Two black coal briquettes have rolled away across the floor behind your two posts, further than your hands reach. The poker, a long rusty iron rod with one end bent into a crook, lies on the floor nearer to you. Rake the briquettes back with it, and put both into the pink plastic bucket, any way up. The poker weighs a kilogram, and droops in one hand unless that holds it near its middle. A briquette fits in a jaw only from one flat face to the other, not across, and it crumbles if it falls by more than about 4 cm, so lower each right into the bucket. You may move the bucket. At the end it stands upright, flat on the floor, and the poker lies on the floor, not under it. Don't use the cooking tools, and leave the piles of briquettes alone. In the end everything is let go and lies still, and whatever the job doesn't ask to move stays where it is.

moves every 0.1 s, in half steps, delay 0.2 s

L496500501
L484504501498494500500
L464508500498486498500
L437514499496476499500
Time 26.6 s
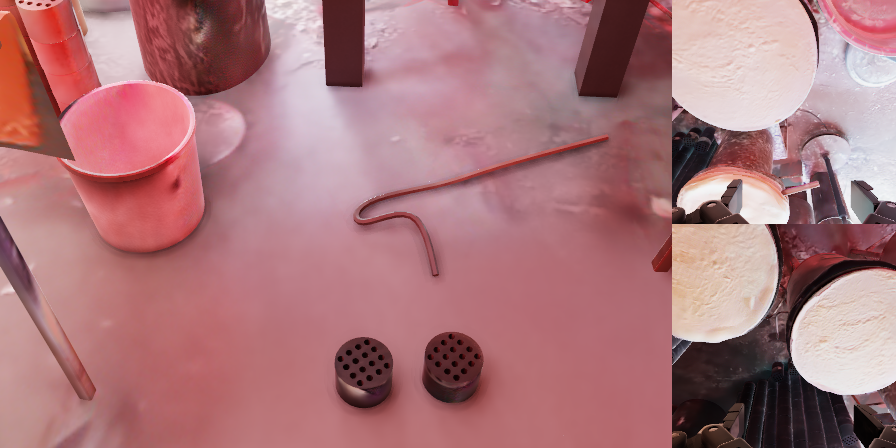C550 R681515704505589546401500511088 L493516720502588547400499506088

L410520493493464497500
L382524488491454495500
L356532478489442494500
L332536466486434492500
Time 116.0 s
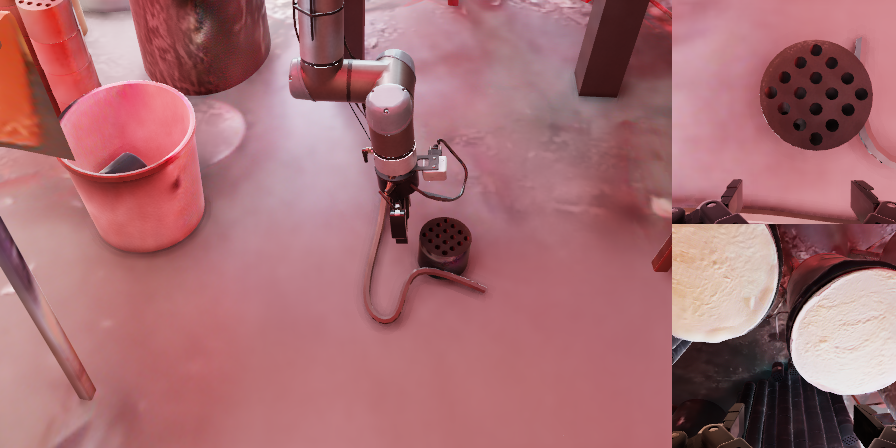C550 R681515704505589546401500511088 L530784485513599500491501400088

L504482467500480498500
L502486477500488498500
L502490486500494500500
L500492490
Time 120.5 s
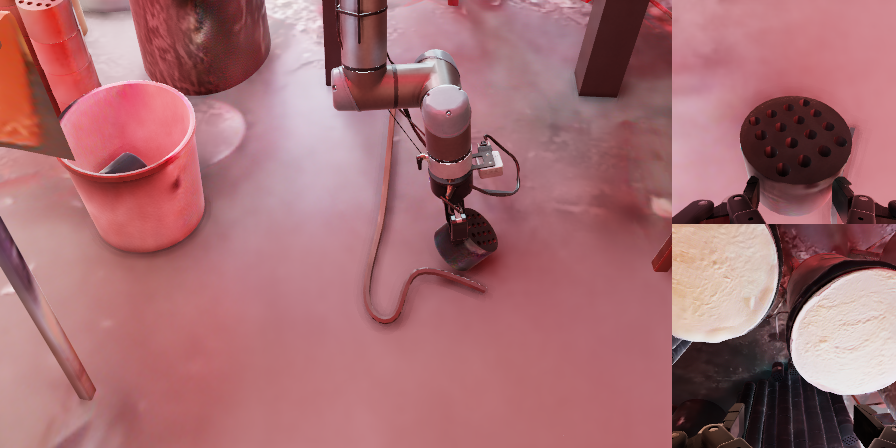C550 R681515704505589546401500511088 L554779479514599501508500400063

L550494508
L550498508
L548500506
L537500504
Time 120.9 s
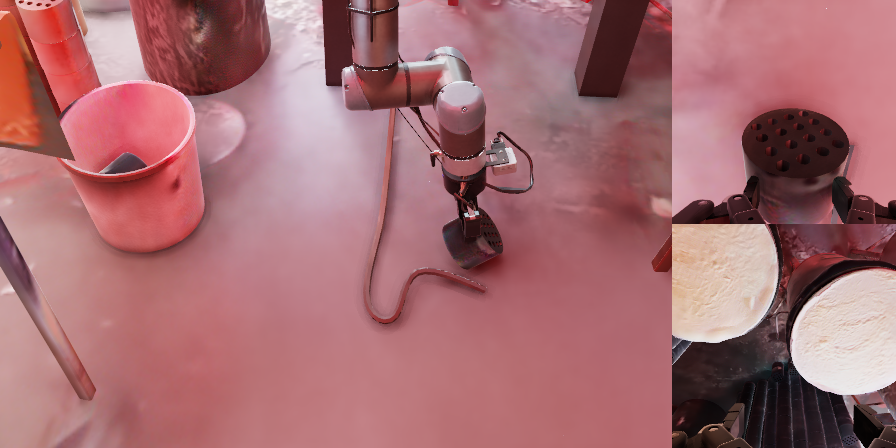C550 R681515704505589546401500511088 L560778480514599501508500400063

L533492504
L530484507
L526480510
L523468506500506500500
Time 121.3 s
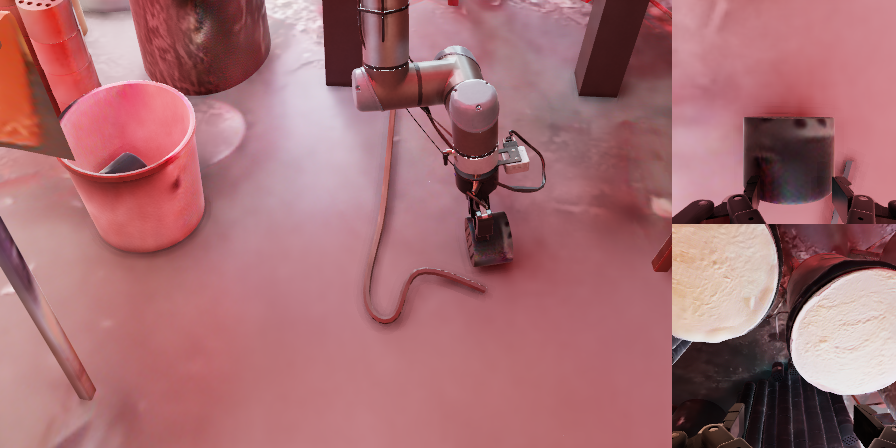C550 R681515704505589546401500511088 L564778480514599501508500400063

L521462502500512500500
L517466503500514500500
L513474502502528502500
L508484501502540502500
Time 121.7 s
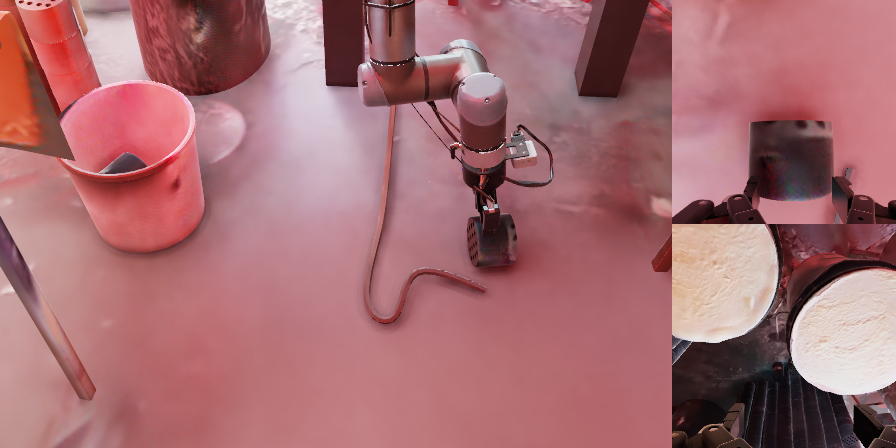C550 R681515704505589546401500511088 L568774481514599501505500400063

L506492501505552503500
L506496501505560503500
L506498501505564505500
L506498501505566505500
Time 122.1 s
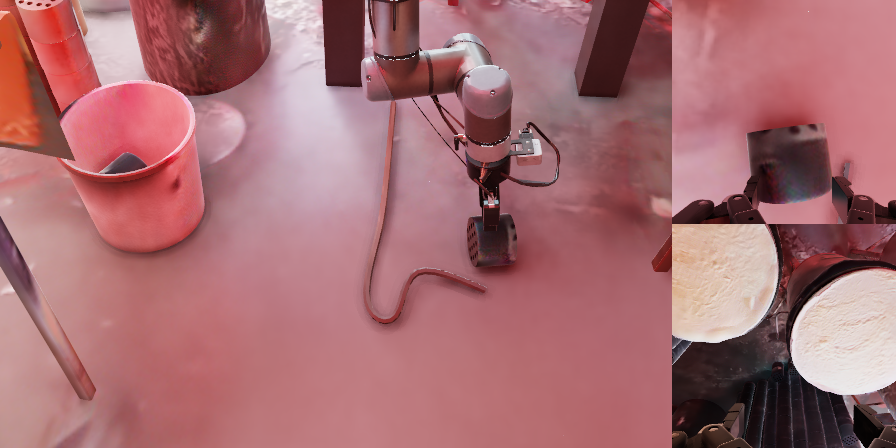C550 R681515704505589546401500511088 L569772481513599500492501400063

L506500501505566505500
L506500501503568506500
L506500501503568506500
L506500501503568506500
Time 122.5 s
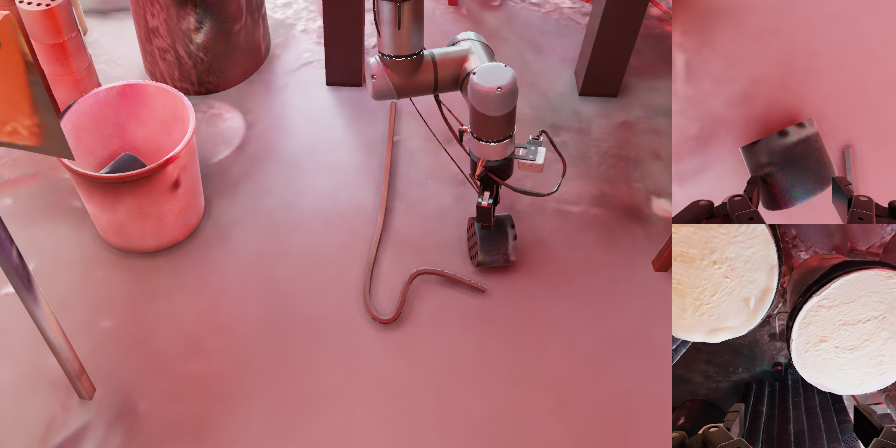C550 R681515704505589546401500511088 L569772481511599499465502406063

L506500501505568505500
L506500501505568505500
L504500501505568505500
L505500503505568505500
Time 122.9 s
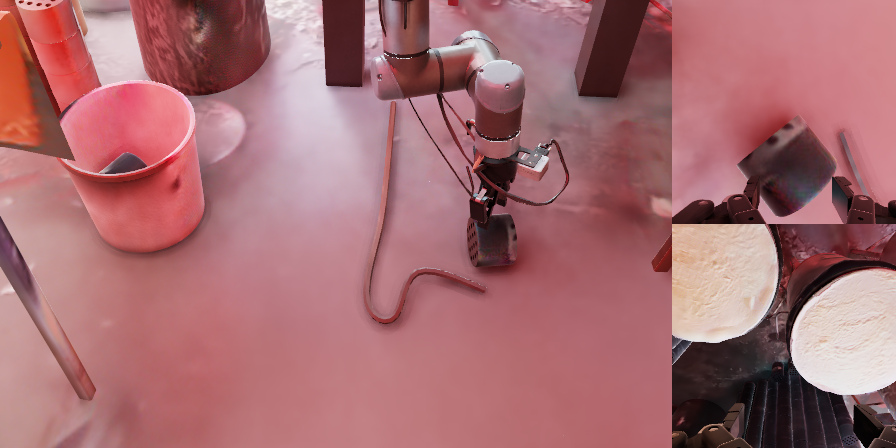C550 R681515704505589546401500511088 L570772480508600497437503422063

L505500503505568505500
L506500501505568505500
L506500501505568505500
L506500501503568506500
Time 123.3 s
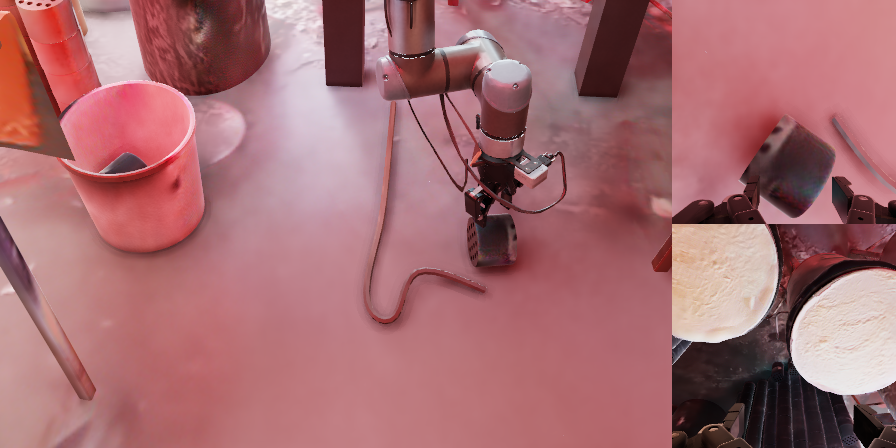C550 R681515704505589546401500511088 L570772481505600498418502443063

L506500501503568506500
L506500501503568506500
L504500501503562506500
L504500501505556503500
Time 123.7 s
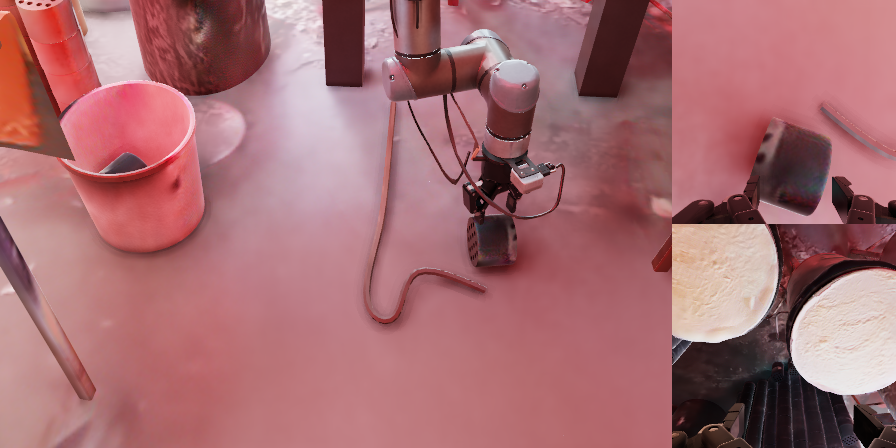C550 R681515704505589546401500511088 L571772481502600498405501468063

L502500502503540504500
L502500502502526502500
L502500502502514502500
L500500502500506500500
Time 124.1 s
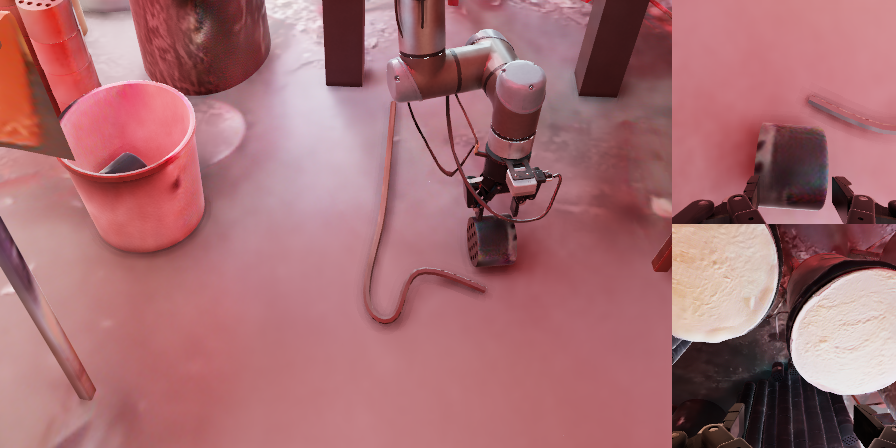C550 R681515704505589546401500511088 L571772481500600499401500487063

hold
hold
hold
hold
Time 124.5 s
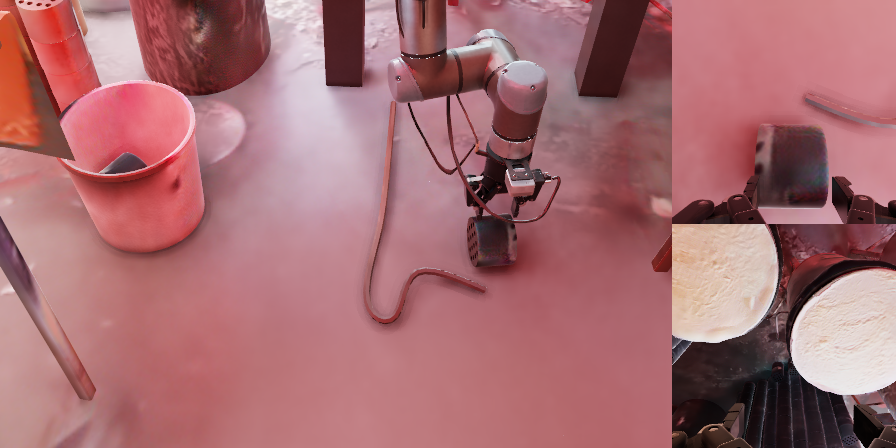C550 R681515704505589546401500511088 L572772481500600499400500491063

hold
hold
L502512502502500500525
L503524504502502500525
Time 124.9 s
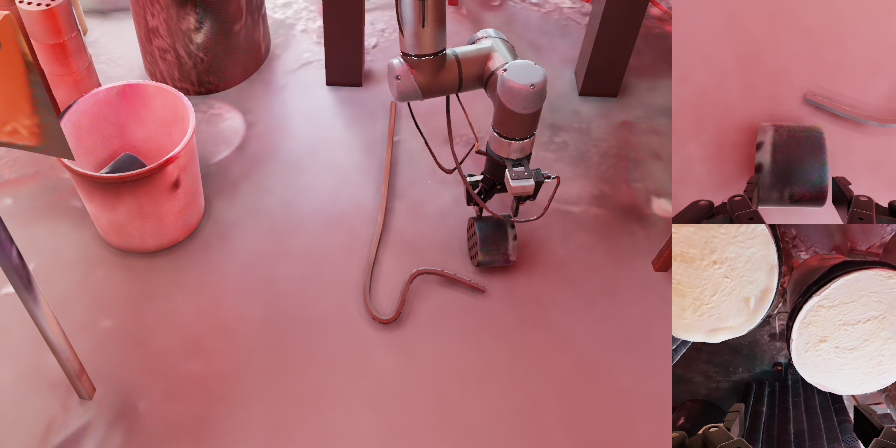C550 R681515704505589546401500511088 L572772481500600499400500492063

L503536506502502500525
L502542510502504500525
L502544510502502500512
L502544510
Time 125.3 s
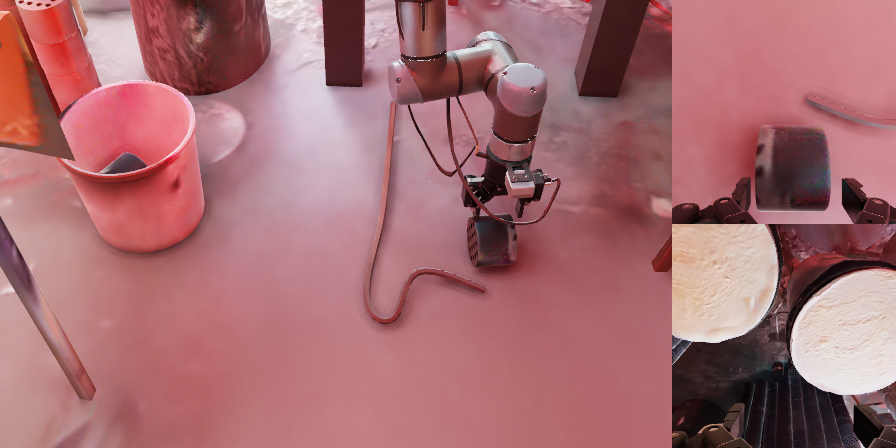C550 R681515704505589546401500511088 L572773480500600499400500492082

L499544508
L499542508
L499540508
L499538508
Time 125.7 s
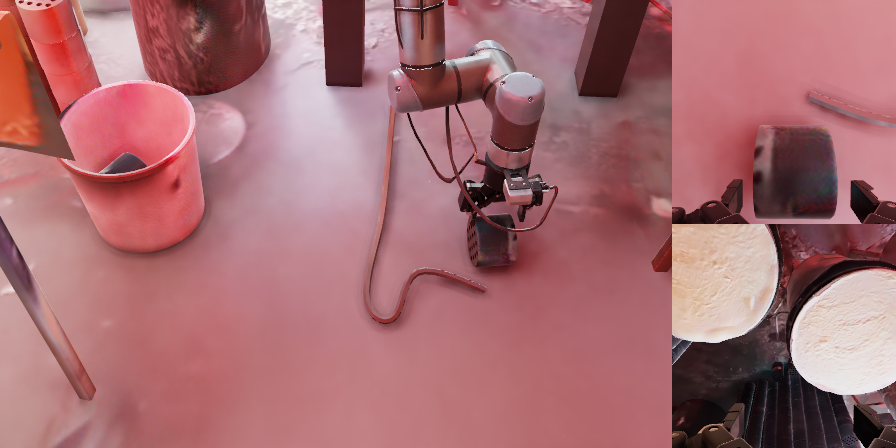C550 R681515704505589546401500511088 L572779481500600500400500493088

L499534506
L499532506
L501528506
L501522506
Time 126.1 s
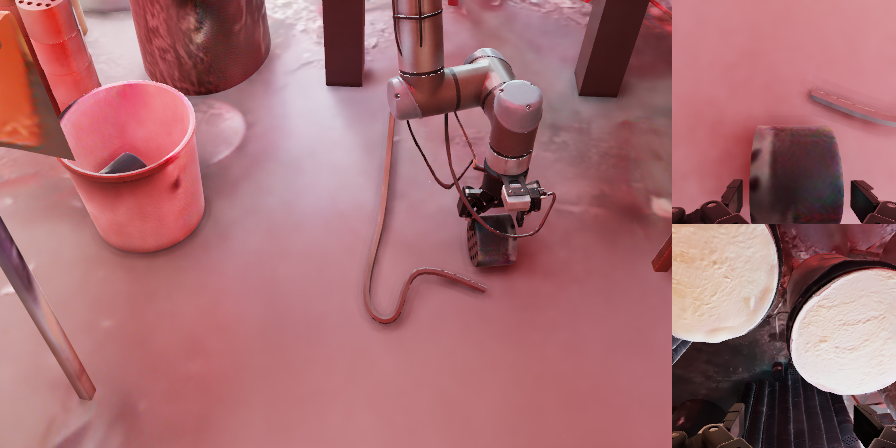C550 R681515704505589546401500511088 L572782481500600500400500493088

L499520506
L499520506
L499520506
L499520506
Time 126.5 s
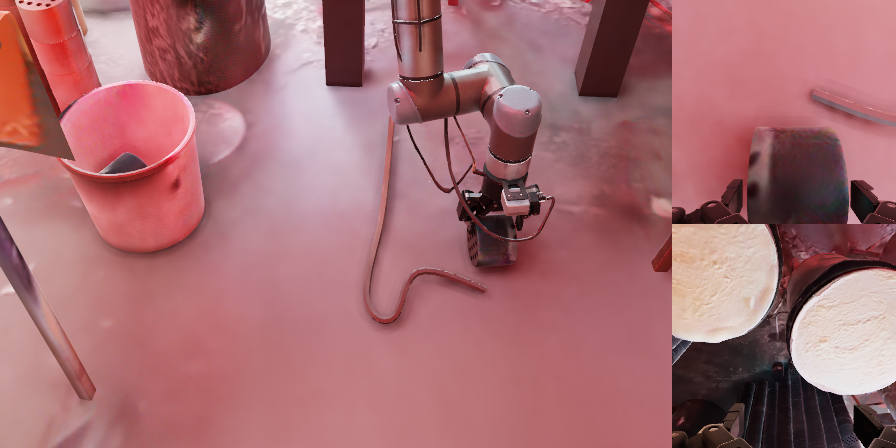C550 R681515704505589546401500511088 L572785481500600500400500493088

L499518506
L499516506
L499516506
L499514506
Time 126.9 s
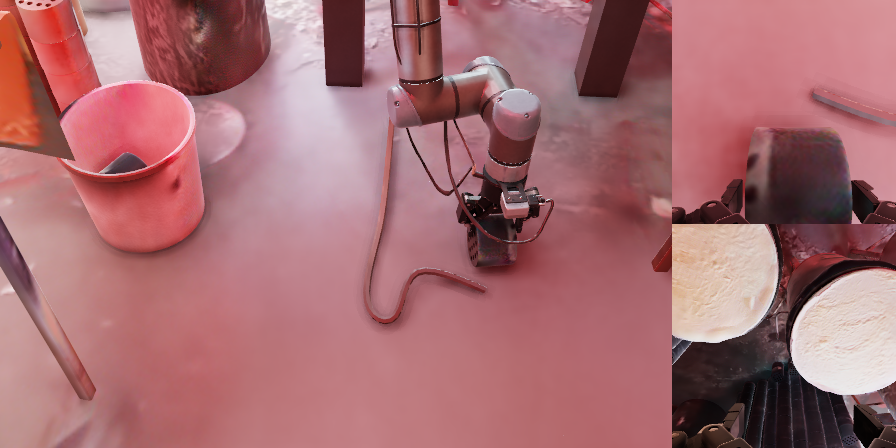C550 R681515704505589546401500511088 L572786481500600500400500493088

L499514506
L499514506
L499514506
L499514506
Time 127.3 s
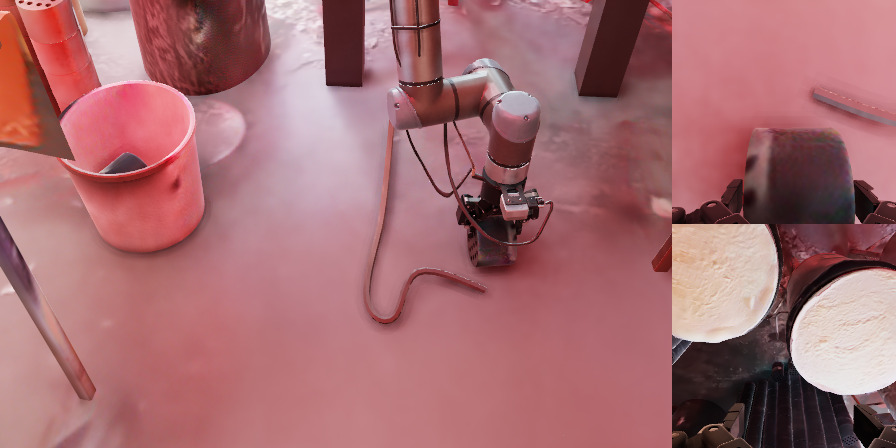C550 R681515704505589546401500511088 L572787481500600500400500493088

L499514506
L499514506
L499512506
L499512506
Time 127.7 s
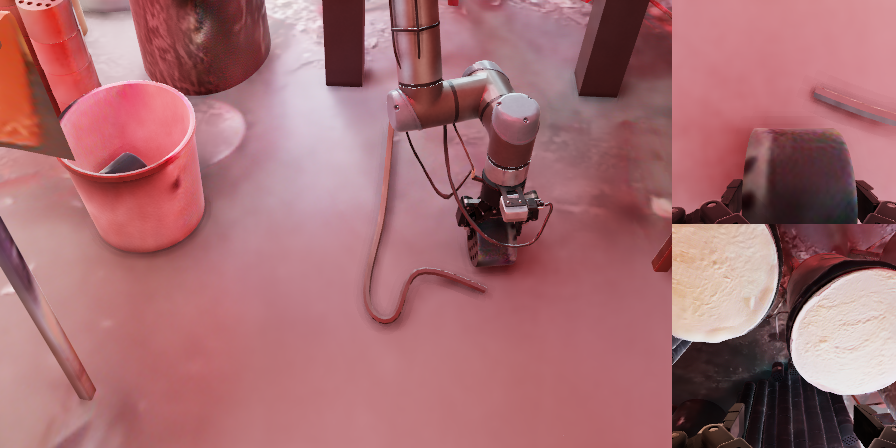C550 R681515704505589546401500511088 L572788481500600500400500493088

L499512506
L499510506
L499510506
L499508506
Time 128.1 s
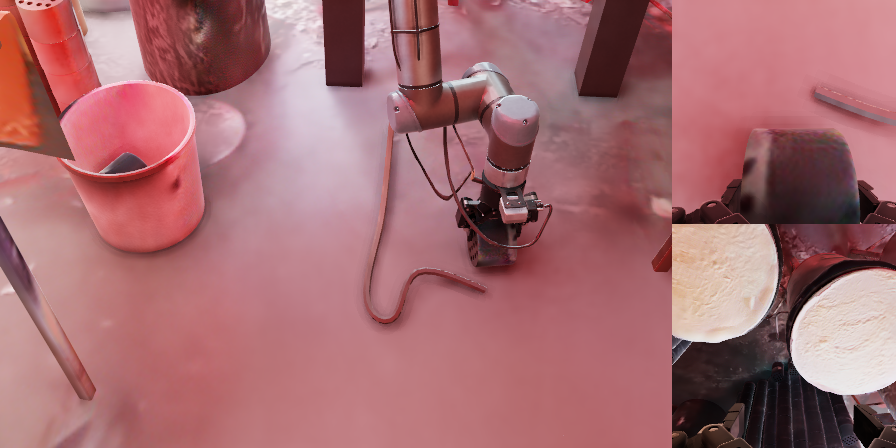C550 R681515704505589546401500511088 L572789481500600500400500493088

L499506506
L499506506
L499504506
L499504506
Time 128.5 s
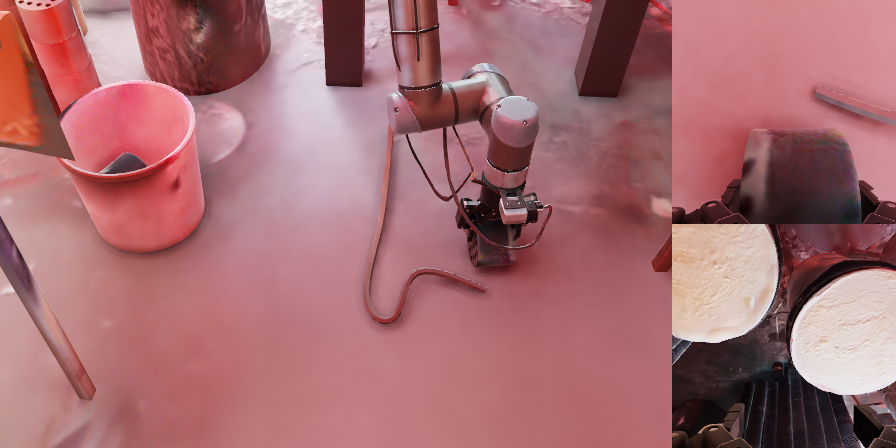C550 R681515704505589546401500511088 L572790481500600500400500493088

L501504504
hold
hold
hold
hold
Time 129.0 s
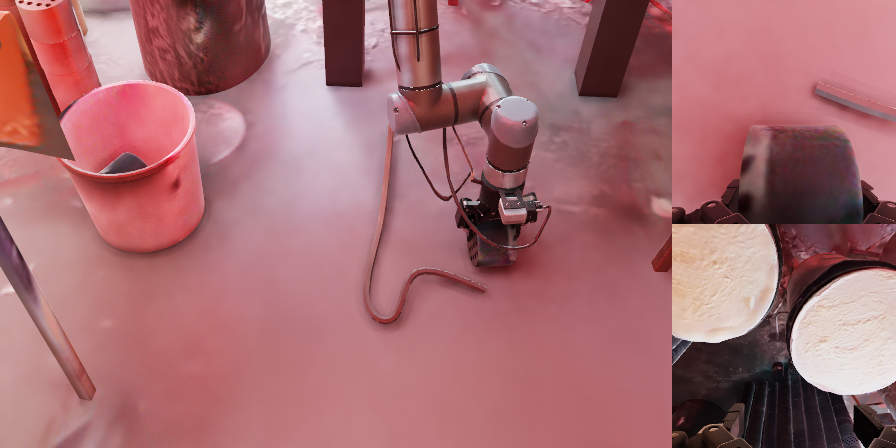C550 R681515704505589546401500511088 L572790482500600500400500493088

hold
L500496498500502500460
L500496500500502500460
L500494500500502500460
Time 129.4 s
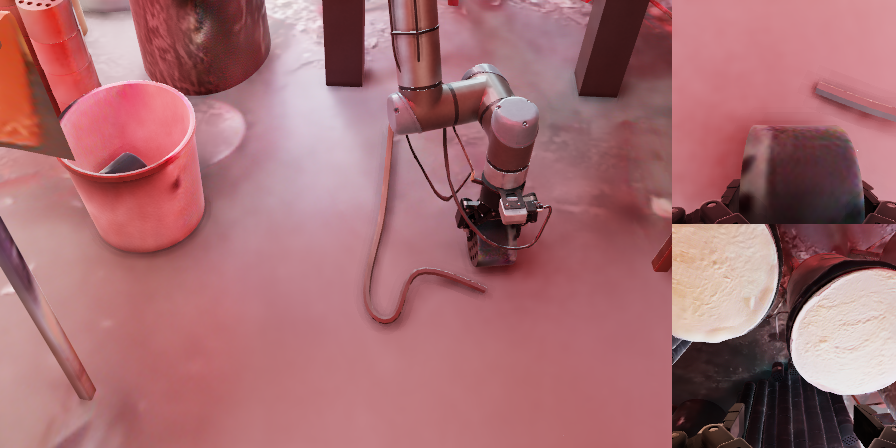C550 R681515704505589546401500511088 L572791482500600500400500493088

L500492498
L501490494498500500460
L501488492498500500460
L503486491498500500460
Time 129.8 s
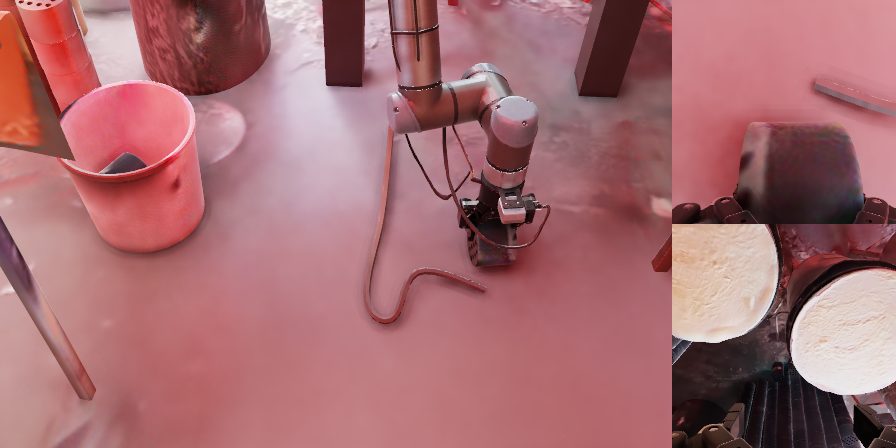C550 R681515704505589546401500511088 L572791483500600501400500494075

L501482492
L503472491
L503462491
L503454491
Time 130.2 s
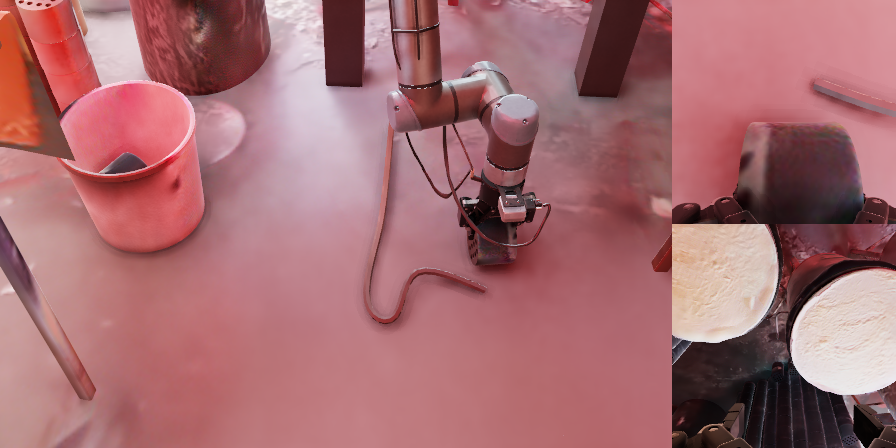C550 R681515704505589546401500511088 L572790483500600501400500494075

L503450491
L501446492
L501446494
L501446494
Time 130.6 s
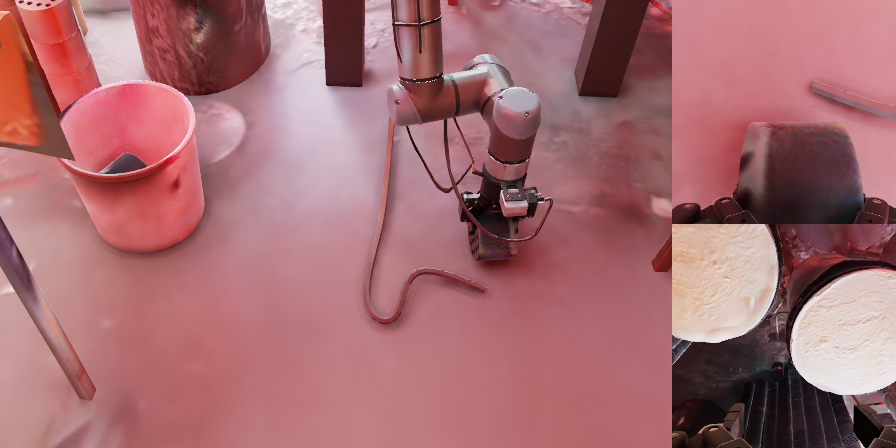C550 R681515704505589546401500511088 L572785483500600501400500494075

L501458494
L501470492
L501480492
L501488492
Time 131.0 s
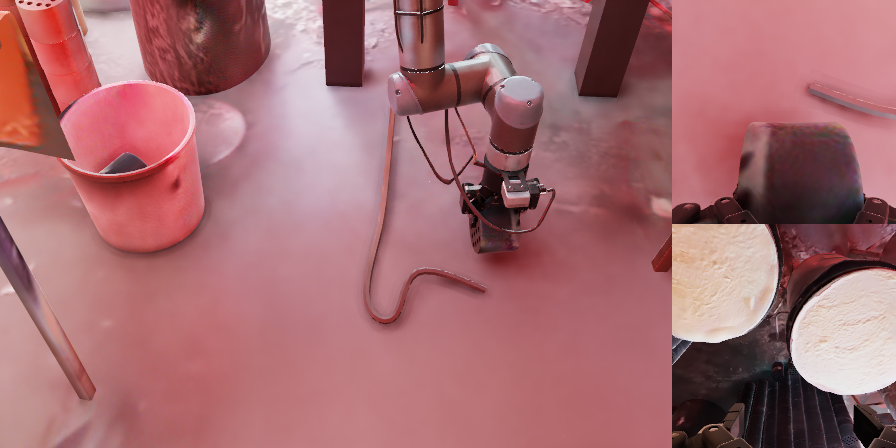C550 R681515704505589546401500511088 L572780483500600501400500494075

L501492492
L501494492
L501494492
L501496494
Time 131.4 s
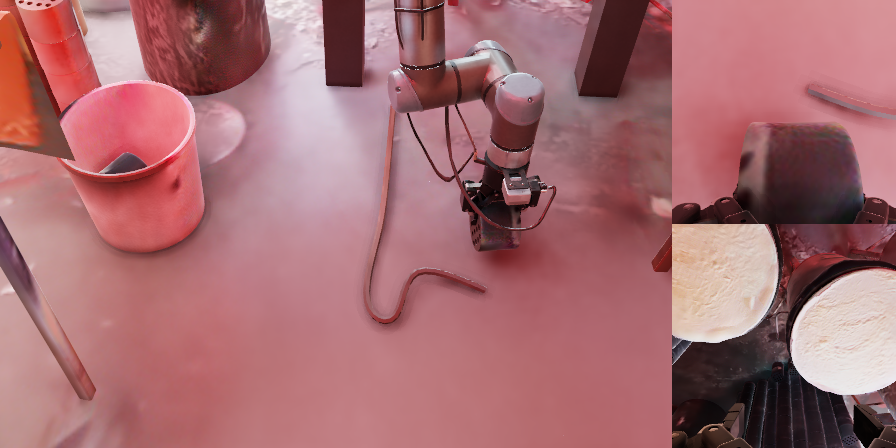C550 R681515704505589546401500511088 L572779483500600501400500494075

L501498496
hold
hold
hold
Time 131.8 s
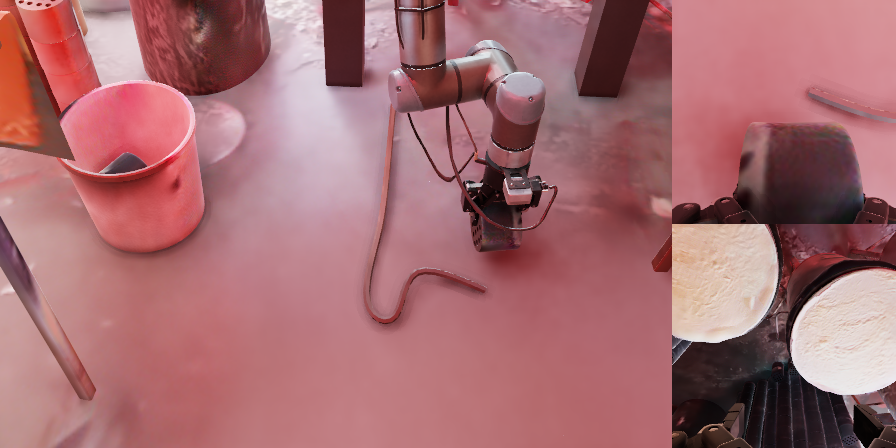C550 R681515704505589546401500511088 L572778482500600500400500494075

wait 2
L499502504
L499502504
L487498498502504500490
L454486482502518500490
L401466458502538502490
L336438431504562501490
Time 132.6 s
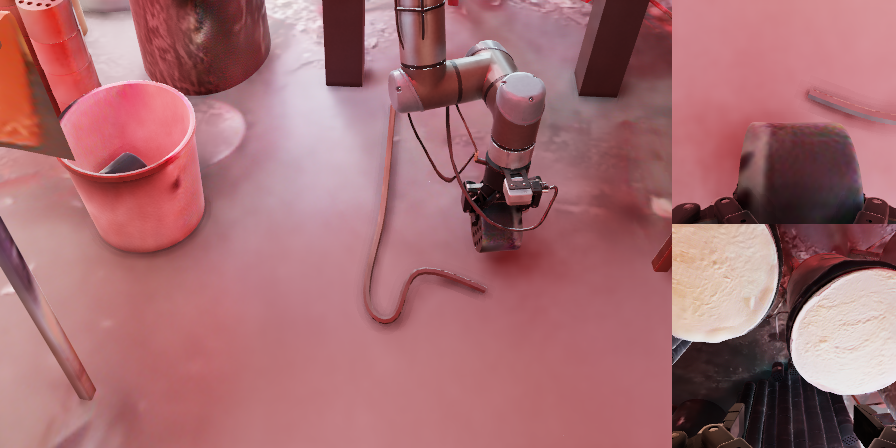C550 R681515704505589546401500511088 L572778482500600500400500494075

L263410411505588503490
L297422428502576502490
L244404431505594503490
L305426455502570502490
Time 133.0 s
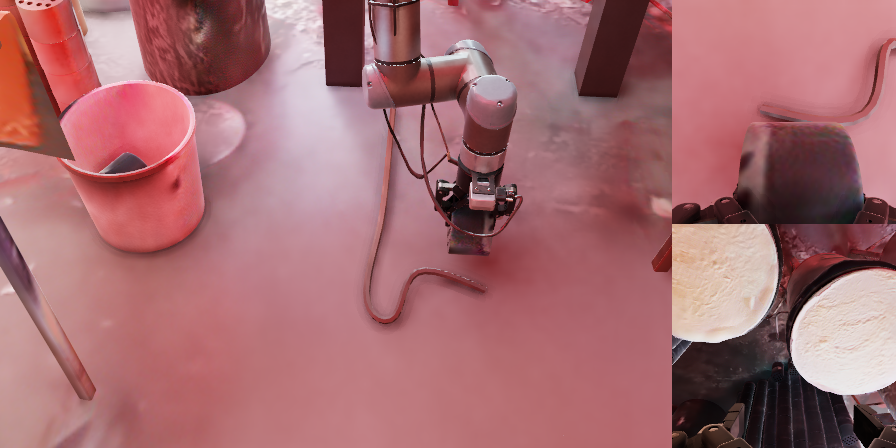C550 R681515704505589546401500511088 L555772475499600502401499516075

L246404463505590503490
L303424475502570502490
L235398491505594503490
L293420497505574503490
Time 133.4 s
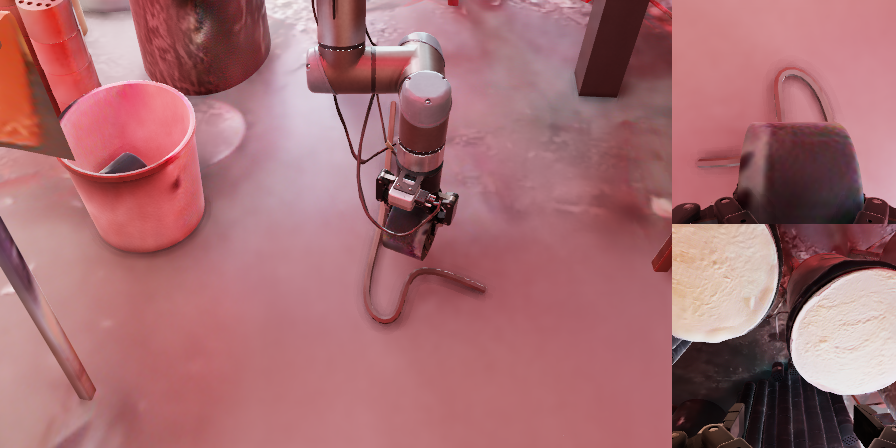C550 R681515704505589546401500511088 L528762469499600504412497548075

L228394521507598503490
L288416521505578503490
L231390555507600503490
L293414548505578503490
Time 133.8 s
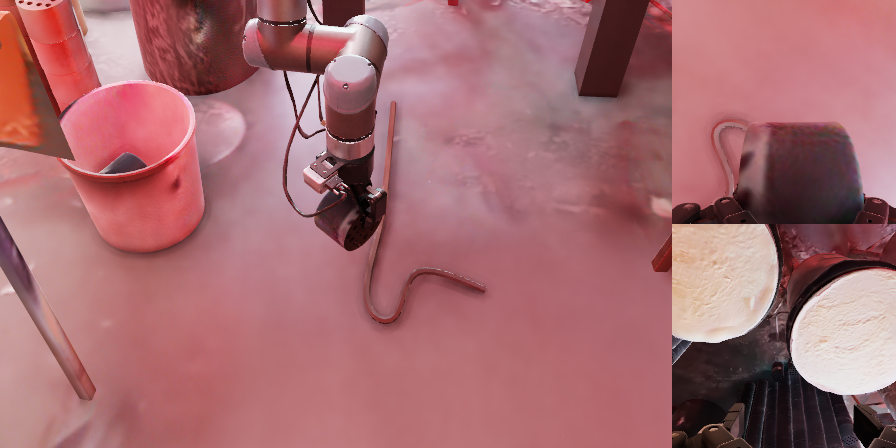C550 R681515704505589546401500511088 L500752468500600506434495575075

L245390585507600503490
L305414570505578503490
L267394607507596503490
L322418586505574503490
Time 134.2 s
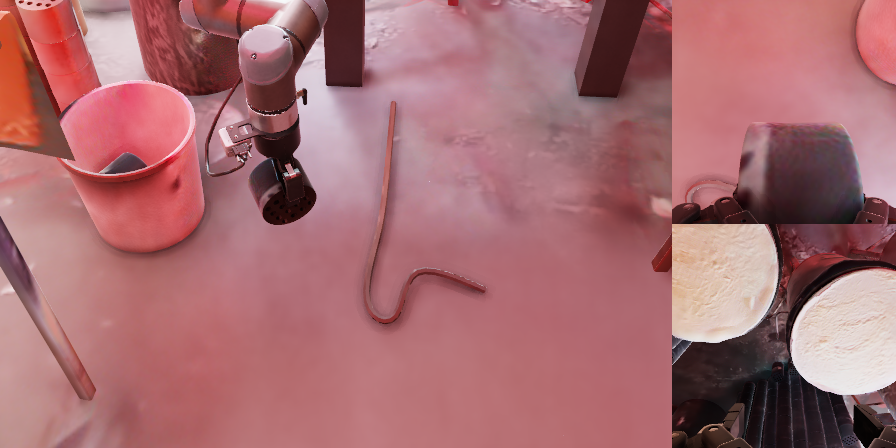C550 R681515704505589546401500511088 L472741475501600509466492594075

L294400623507592503490
L285388651507602505490
L328408629507584503490
L331404647507588503490
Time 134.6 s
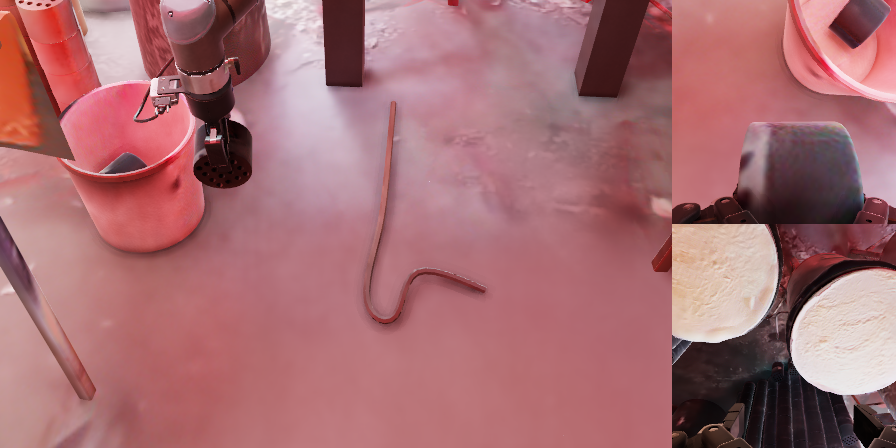C550 R681515704505589546401500511088 L447730486504599510501490599075

L351408648507582503490
L370416640507576503490
L399432617505562503490
L433452581502542502490
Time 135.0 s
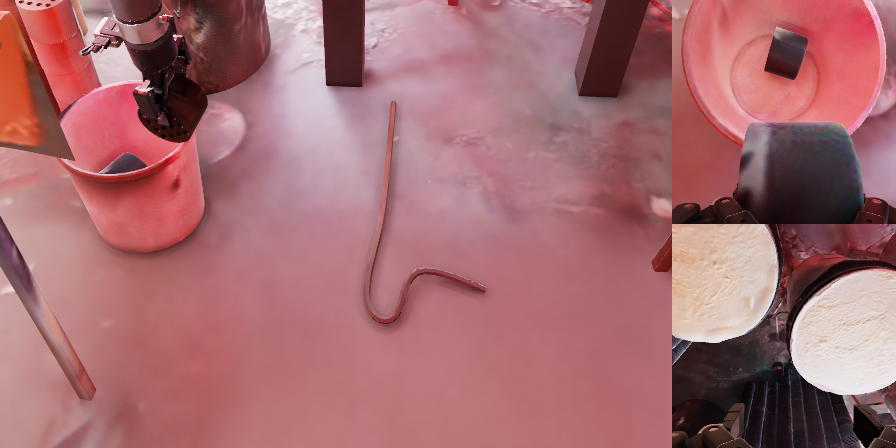C550 R681515704505589546401500511088 L426718504507599512537487592075

L462470547502526502490
L480484524500514500490
L490490510500506500490
L495494505
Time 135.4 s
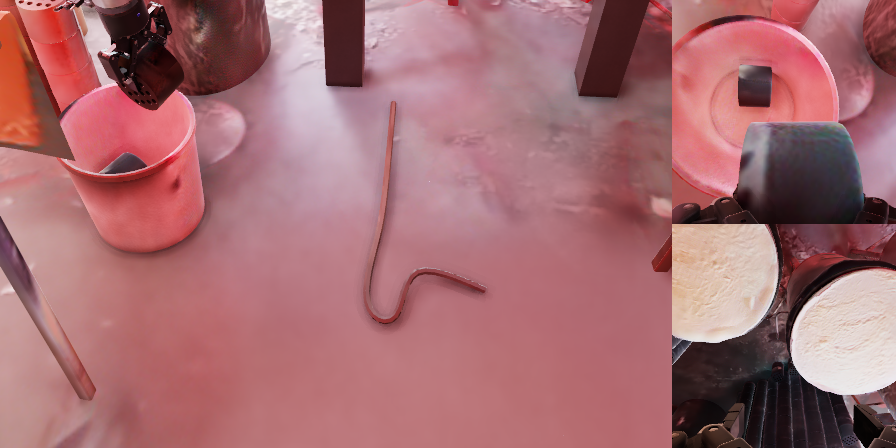C550 R681515704505589546401500511088 L417712515508599512555486582075

L498496500
hold
hold
hold
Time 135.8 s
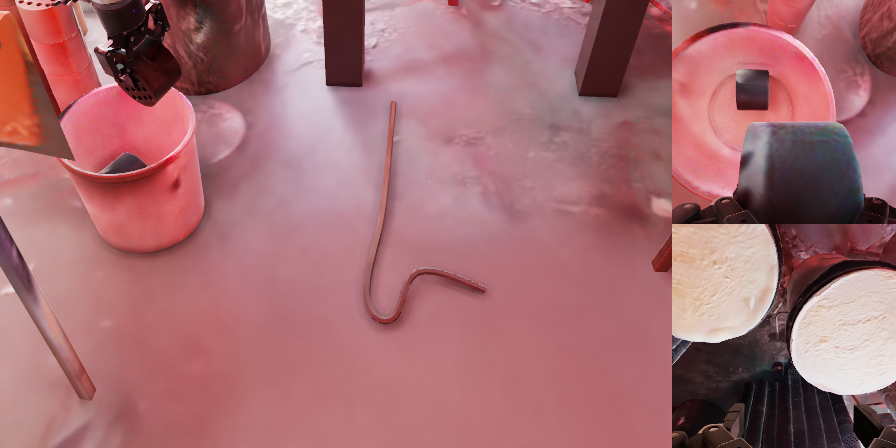C550 R681515704505589546401500511088 L416711516509599512557486581075

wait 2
L495512497
L485540486498500502490
L471582473
L459636460497500505490
L449686452495500507490
L449730450495498509490
